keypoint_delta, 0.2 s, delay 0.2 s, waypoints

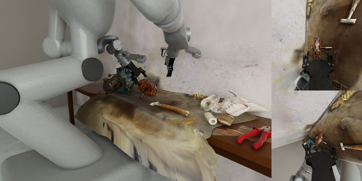R 171 93 957, -1 62 78, 5 78 -62, 69. L 39 168 1076, 63 74 23, -47 60 -65, 69. Camera 283, 0 21 98, 100 0 0

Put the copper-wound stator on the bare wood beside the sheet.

R499500500503498503501504497 L510511505499501499500502498
